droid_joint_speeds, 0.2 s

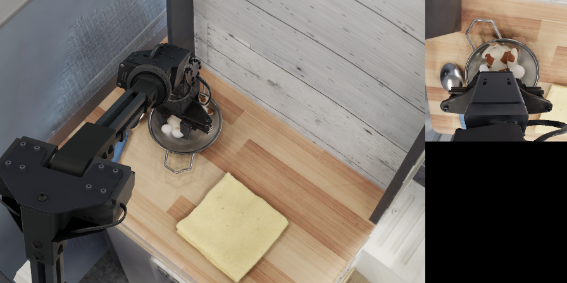R joints 21 25 11 4 53 12, 333 124 26, 1 1 -100, 11 -99 -1, 27. Camera 28 -176 853, 34 27 -90, 62 -78 0

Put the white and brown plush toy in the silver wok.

[0.01, 0.00, 0.00, 0.00, -0.01, 0.01, 1.00]
